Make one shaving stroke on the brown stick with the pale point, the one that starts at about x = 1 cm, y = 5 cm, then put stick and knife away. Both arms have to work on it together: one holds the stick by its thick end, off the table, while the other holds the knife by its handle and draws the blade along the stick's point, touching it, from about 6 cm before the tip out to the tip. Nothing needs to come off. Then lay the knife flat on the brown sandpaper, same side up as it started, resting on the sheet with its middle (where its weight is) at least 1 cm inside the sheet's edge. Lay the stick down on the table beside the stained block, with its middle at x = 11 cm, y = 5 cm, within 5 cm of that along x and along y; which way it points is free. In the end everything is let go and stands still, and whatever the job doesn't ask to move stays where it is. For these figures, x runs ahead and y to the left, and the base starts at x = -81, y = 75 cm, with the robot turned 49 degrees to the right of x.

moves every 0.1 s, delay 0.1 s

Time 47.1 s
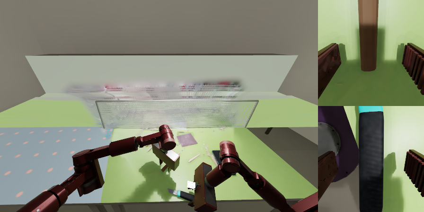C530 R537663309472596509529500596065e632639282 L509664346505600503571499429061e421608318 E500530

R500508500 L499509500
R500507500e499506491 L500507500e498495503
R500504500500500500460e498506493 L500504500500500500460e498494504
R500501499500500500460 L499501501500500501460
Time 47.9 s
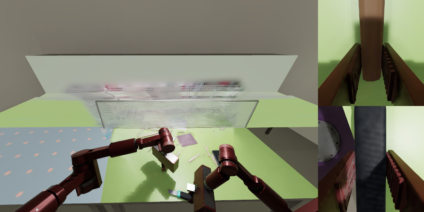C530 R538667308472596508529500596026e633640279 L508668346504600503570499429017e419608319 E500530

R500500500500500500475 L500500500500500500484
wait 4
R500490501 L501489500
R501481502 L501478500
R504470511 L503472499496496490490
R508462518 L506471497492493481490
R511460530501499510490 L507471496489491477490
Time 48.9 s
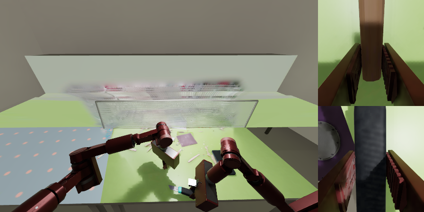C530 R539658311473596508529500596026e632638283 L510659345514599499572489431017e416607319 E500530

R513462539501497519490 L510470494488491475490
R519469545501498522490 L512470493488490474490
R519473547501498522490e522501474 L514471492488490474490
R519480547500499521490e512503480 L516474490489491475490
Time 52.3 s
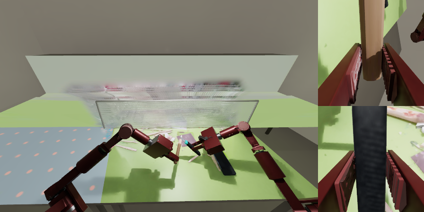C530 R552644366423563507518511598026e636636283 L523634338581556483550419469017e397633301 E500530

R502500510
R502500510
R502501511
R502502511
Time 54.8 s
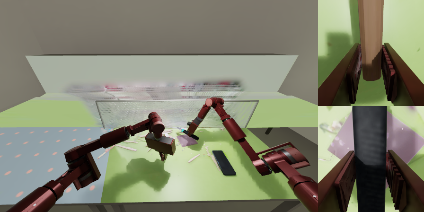C530 R558652401481597512565503576026e612612317 L506654354514599500587488452017e414605321 E500530

R498526504499502496490e480512496 L499528502502501506490
R499522501 L499523500
R500516501 L500518499
R500511501 L500512500e498499501
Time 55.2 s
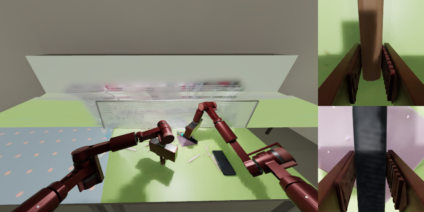C530 R558663402489599510568501573026e604614317 L506665354504600504587499451017e420604320 E500530

R500508500e492509495 L500509500e498496502
R500504500e492508496 L499504501
R499502499
hold
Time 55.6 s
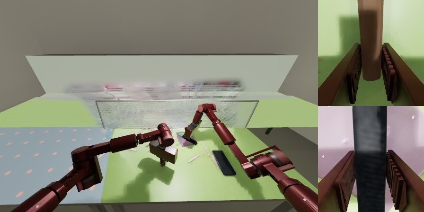C530 R558665403489599510568500573026e602617316 L506668354504600504587499451017e419604320 E500530

hold
R500500500500500500519 L500500500500500500521
R500500500500500500519 L500500500500500500521
R500500500500500500512 L500500500500500500511
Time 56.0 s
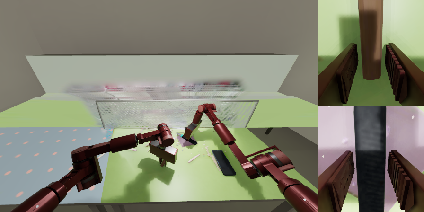C530 R558665403489599510568500573044e602617316 L506668354504600504587499451037e419604320 E500530

hold
hold
hold
R500490500 L500491500
R500481500 L500481500
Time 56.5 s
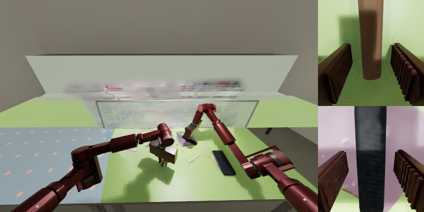C530 R558665402489599509568501573044e603616316 L506667354503600504587499451037e419603321 E500530

R500467500504500504516 L500467501505500498516
R500456500507500507516 L500456501510500495516
R502452500509500510500e507508493 L499452500513499493505
R502452500510500511500e504511491 L498452500515499492500
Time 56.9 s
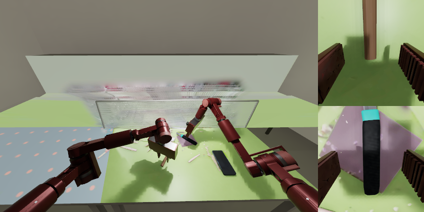C530 R558650403482597517568500574060e606615316 L506653354508599513587499451053e415600322 E500530

R502464499508501509500 L499462500513500493500
R502473499506501507500 L499472500510500495500
R501486499503500504500 L499486500505500498500
R501496500 L500496500
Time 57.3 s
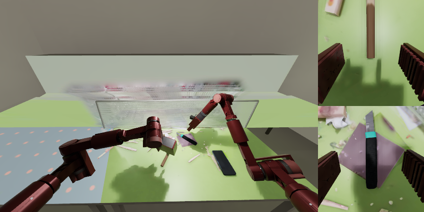C530 R558636403471592527568500573060e608618313 L506639354517594529588499452053e409598324 E500530

hold
hold
hold
hold
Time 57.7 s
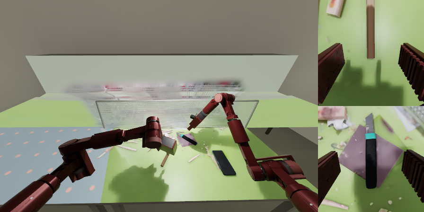C530 R558635403470591528568500573060e608618313 L506638354517594529588499452053e408598324 E500530

hold
hold
hold
hold
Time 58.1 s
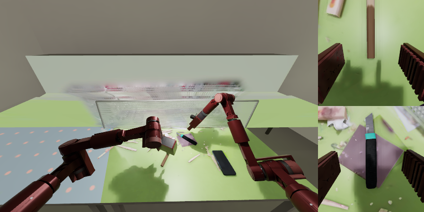C530 R558635403470591528568500573060e608618313 L506638354517594529588499452053e408598324 E500530

hold
hold
hold
hold
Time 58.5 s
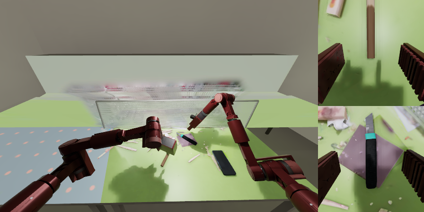C530 R558635403470591528568500573060e608618313 L506638354517594529588499452053e408598324 E500530

done
